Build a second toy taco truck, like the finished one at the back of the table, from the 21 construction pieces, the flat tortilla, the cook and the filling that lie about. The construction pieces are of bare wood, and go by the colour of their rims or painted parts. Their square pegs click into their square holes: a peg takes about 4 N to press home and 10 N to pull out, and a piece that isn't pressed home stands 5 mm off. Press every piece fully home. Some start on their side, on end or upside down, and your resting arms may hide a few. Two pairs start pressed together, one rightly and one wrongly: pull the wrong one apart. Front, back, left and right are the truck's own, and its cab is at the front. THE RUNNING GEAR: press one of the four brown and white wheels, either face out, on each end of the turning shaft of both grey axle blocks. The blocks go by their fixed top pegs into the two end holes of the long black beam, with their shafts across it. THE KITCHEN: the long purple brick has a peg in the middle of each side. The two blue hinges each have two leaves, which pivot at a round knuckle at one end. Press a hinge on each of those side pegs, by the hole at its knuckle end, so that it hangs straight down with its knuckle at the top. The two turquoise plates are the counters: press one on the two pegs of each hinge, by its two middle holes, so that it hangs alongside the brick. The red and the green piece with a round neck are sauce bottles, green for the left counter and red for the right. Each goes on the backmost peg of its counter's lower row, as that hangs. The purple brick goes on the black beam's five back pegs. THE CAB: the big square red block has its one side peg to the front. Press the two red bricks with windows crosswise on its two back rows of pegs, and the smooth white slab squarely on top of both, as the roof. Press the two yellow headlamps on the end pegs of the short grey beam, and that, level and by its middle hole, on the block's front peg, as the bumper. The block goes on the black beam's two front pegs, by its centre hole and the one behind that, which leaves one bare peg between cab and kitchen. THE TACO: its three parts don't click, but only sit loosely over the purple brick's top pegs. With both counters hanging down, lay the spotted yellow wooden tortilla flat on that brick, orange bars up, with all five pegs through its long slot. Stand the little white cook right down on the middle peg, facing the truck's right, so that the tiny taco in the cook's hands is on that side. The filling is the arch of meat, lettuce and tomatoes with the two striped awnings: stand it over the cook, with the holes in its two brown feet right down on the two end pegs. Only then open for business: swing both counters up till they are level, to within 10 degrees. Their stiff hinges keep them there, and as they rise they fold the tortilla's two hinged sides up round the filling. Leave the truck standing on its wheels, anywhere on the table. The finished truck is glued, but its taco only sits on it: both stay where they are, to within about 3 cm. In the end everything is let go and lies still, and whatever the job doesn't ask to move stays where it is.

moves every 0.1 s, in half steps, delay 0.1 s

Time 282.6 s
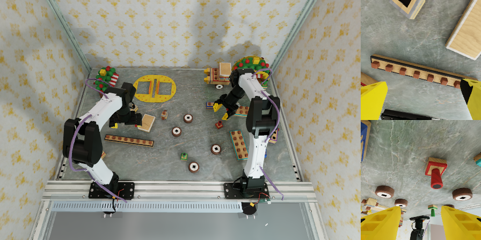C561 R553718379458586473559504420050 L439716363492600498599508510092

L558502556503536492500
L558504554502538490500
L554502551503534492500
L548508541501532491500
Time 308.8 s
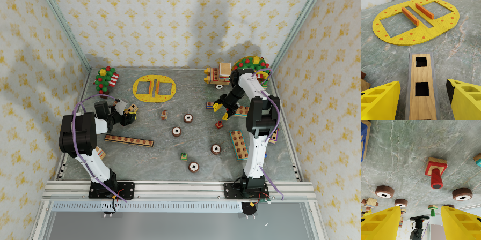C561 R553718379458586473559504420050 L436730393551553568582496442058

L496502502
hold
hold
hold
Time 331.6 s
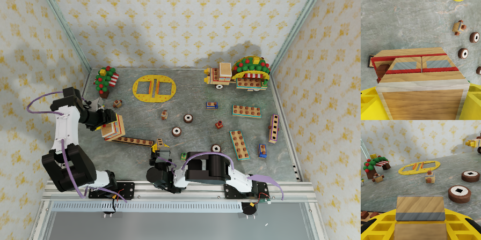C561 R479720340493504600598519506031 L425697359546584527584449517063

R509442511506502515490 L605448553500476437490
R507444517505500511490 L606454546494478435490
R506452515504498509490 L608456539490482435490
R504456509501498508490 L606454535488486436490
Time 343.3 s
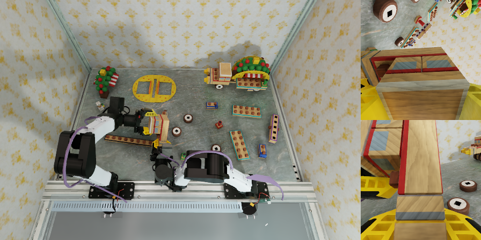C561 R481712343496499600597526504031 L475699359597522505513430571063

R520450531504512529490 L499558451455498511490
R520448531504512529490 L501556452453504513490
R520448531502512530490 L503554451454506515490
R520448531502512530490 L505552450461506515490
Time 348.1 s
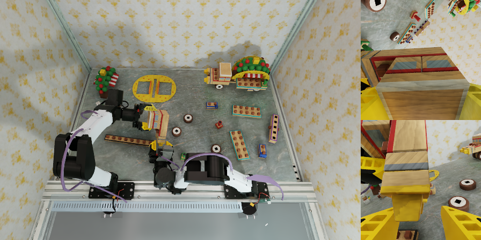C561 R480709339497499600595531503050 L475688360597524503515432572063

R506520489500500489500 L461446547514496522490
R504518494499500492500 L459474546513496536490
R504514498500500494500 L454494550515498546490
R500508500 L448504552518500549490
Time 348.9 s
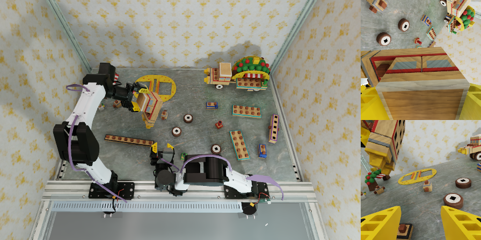C561 R481712338498499600596526502050 L465679376584554510540427556063

L451556538517516556490
L456558534517518556490
L459560532514522555490
L466562527513526555490
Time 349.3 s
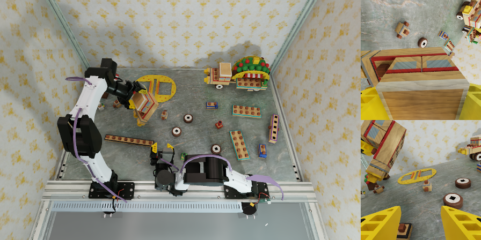C561 R481712338498499600597525502050 L460686382569572510560435548063

L469562524513528555490
L468564522513530555490
L467562518511530556490
L465562521511532556490
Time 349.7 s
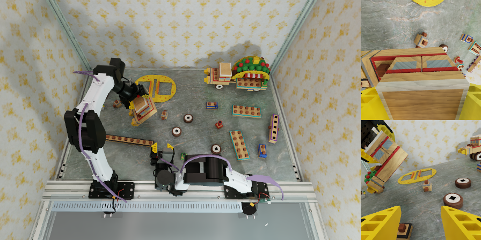C561 R481712338498499600597526502050 L458696384552585506579449535063

L465562519509534557490
L464560517506536556490
L464560517506536556490
L465558515504536557490
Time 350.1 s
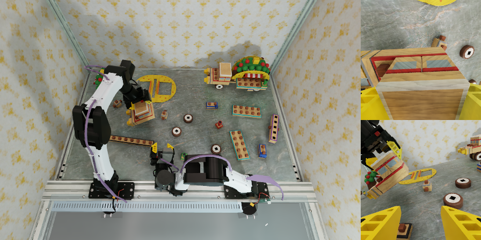C561 R481712338498499600597526502050 L457705385534594501592467519063

L464548513504532550490
L465538515503528544490
L463530516504524540490
L464528517503522538490
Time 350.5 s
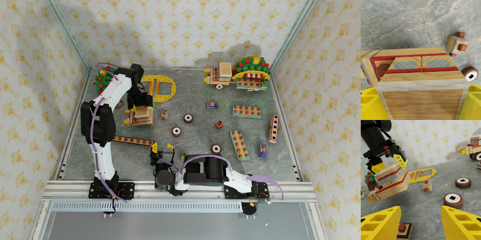C561 R481712338498499600597526502050 L457712385518598498598482504063

L468532516502516532490
L471538514503512527490
L471542514503508523490
L471548514504506520490
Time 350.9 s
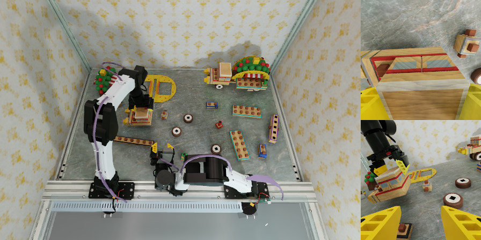C561 R481712338498499600597526502050 L457716385511599497599489497063

L471542512501504519490
L473532514503504518490
L474522515503504518490
L472528512503502518490
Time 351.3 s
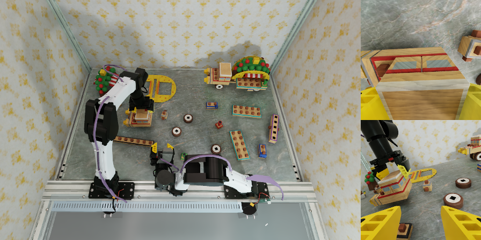C561 R481712338497499600597526503050 L456719385510599497599489497063

L472534510501502517490
L473532509501502517490
L473532509501502517490
L474532511503502516490
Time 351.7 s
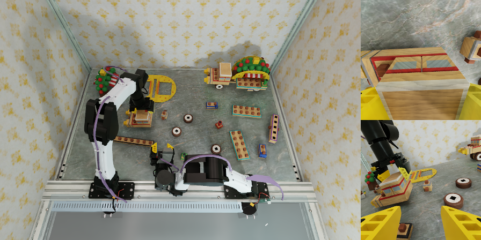C561 R481712338497499600597526503050 L456721385510599497599489496063

L473536509501502517490
L473534509501502517490
L474532511501502517490
L473528509501502517490
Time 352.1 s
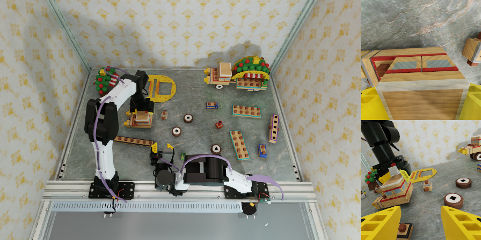C561 R481712338497499600597526503050 L456723385510599497599489496063

L473528509501502517490
L473526507501502517490
L473526507501502517490
L473524507501502517490
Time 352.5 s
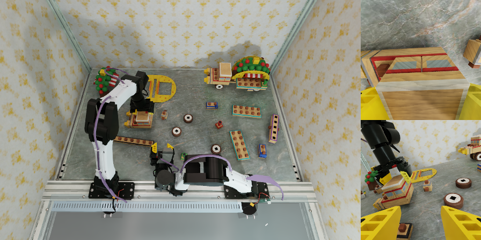C561 R481712338497499600597526503050 L456725386511599498599489496063

L473522509501502517490
L473522509501502517490
L473522509501502517490
L473522509501502517490
L473522509501502517490
L475520508500502515490
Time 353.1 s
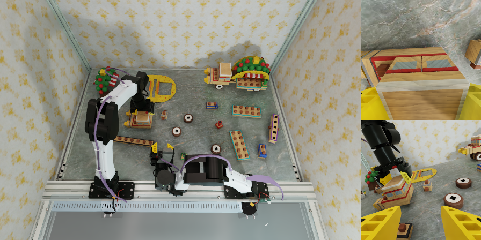C561 R481712338497499600597526503050 L456725386509600498600491496063

L479516507500502511490
L481514506499500509490
L486510504
L489508500
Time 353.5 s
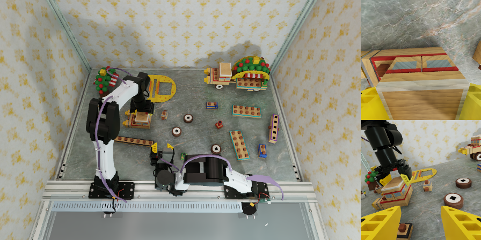C561 R481712338497499600597526503050 L455726386504600498600496494063

L491508499
L491508499
L491508499
L491508499
L491508499
L491508499
L491508499
L491508499
L491508499
L496506500
L500502500500500500490
L500502500500500500520
L500502500500500500520
L499502498498500501518
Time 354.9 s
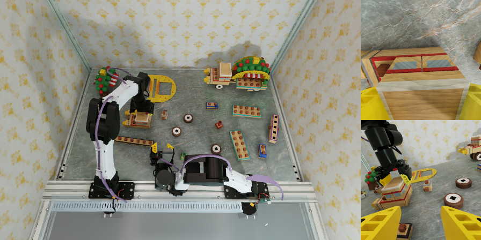C561 R481712338497499600597526503050 L455727386503600499600497493073

L503492497
L504492498
L504492498
R494494500489498500493 L504470498
R504492498485500500493 L504470498
R513480499469500498500 L501448497
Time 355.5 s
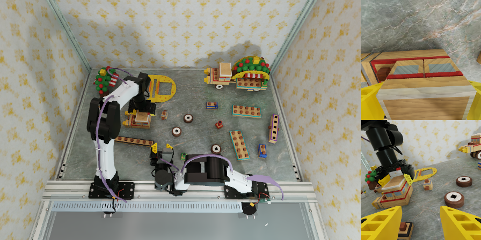C561 R481713338497501600597526503045 L454727387502600499600498493082

R525480498455500497500 L499434492
R540488498443500494500 L500418489
R561488496432500488500 L498432486
R580482494421502488500 L499452481
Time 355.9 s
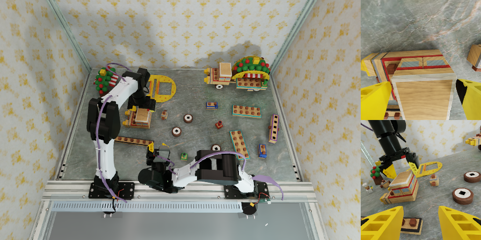C561 R476712338492510599596528505043 L455721389503600500600497493082

R595476494415504488500 L497470477
R605476497412508487500 L499472481
R609482495413510485500 L501472487
R601494492421508483500 L502472488
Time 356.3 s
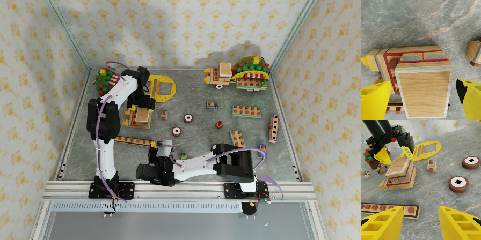C561 R480709338488540591596530500043 L454719388502600498600498493082

R583508486431504481500 L501472491
R569514484438500481500 L502474495
R559504486442498486500 L504478498
R552490489444498491500 L503484501
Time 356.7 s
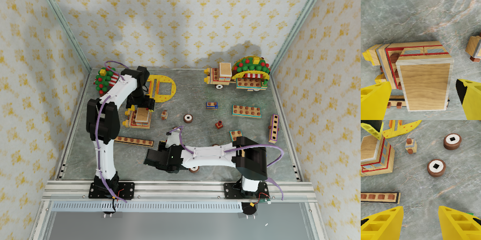C561 R490711337493570571597522489043 L454717386502600497600498493082

R550484490446496495500 L503494501
R547482489448494494500
R548488484447492492500
R545488483447490492500
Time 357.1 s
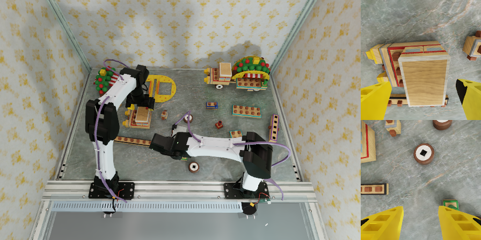C561 R496712337494588548597517482043 L454715386502600498600498493082

R544490481445488493500
R546492481445488493500
R545498479445488493500
R544504475445488493500
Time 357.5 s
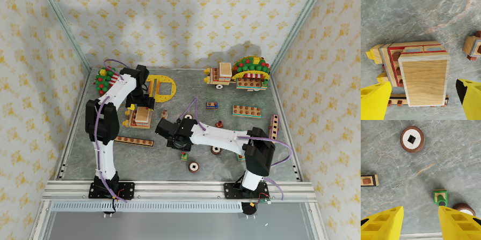C561 R501712337492597523597512479043 L454715386502600498600498493082

R539514475442488492500
R537522474440488491500
R531526472439488489500
R528522469441488490500
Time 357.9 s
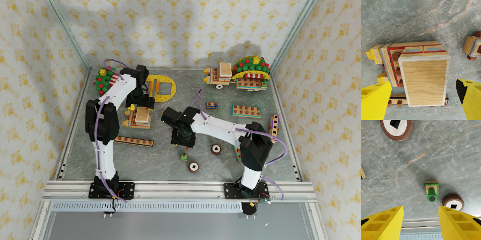C561 R504714337493600497598507479043 L454715386502600498600498493082

R524512470456488493500
R521508472469490494500
R520504474482492494500
R517508480489494494500
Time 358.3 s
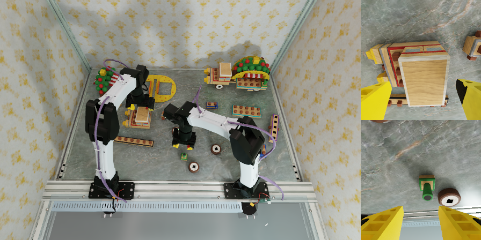C561 R505718335493597478598503482043 L454715386502600498600498493082

R518514481490496491500
R520520481492498491500
R521520483492498491500
R518518486492498492500
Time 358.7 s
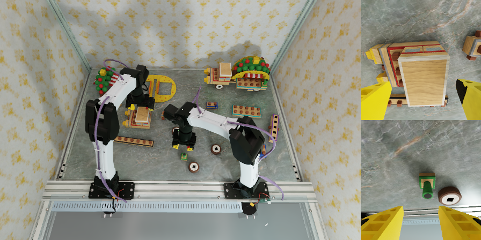C561 R506719334493597476598502482043 L454715386503600498600497493082

R513512490495498493500
R513512490495498493500
R513512490495498493500
R513512490495498493500
R511510491495498493500
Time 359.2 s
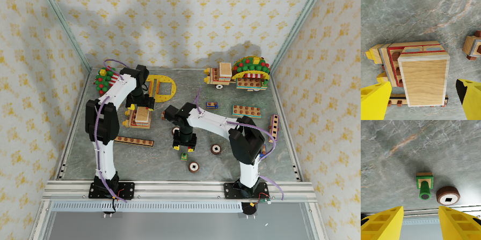C561 R506720333494597475598501482043 L454715386503600498600497493082

R508506494498498494500
R507502495
R507500497
R507500497
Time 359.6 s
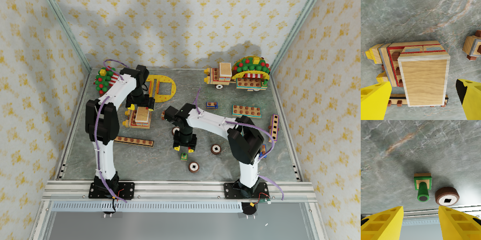C561 R507721333496597474598500483043 L454715386503600498600497493082

R507500497
R506498498
R506498498
R506498498
R504498498
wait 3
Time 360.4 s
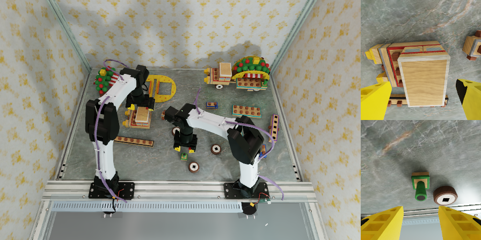C561 R507721332497596473598499483043 L454715386503600498600497493082

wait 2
R499518498501498502500
R498534494501496502500
R497544493501494502500
R487540499503494507500
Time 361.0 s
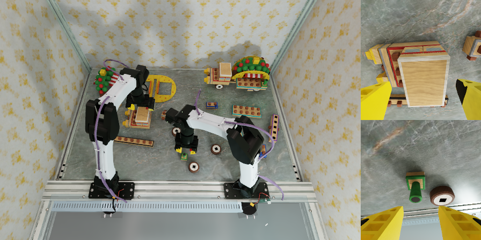C561 R509723331499596471598496483043 L454715386503600498600497493082

R477536503506494508500
R476532504507496510500
R477530503506496508500
R479528502506496508500
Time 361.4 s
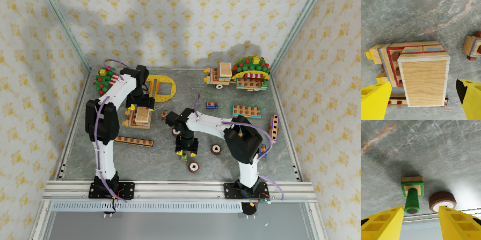C561 R510727330500596471599495485043 L454715386503600498600497493082

R479526502506498508500
R479526502506498508500
R479526502505498507500
R480520504505498507500
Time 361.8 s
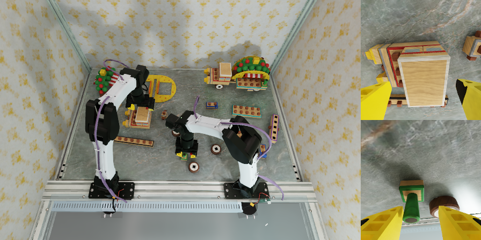C561 R510730329500596471599496485043 L454715386503600498600497493082

R480516504505500507500
R483512505505500507500
R483510505505500507500
R484508504505500507500
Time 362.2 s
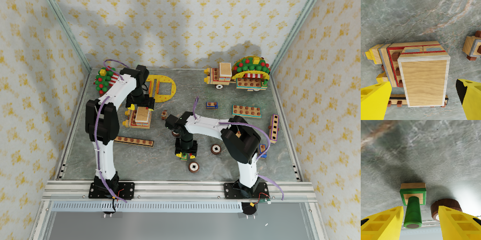C561 R509731329500596471599496486043 L454715386503600498600497493082

R484508504505500507500
R486506504502500506500
R489504505
R493502503
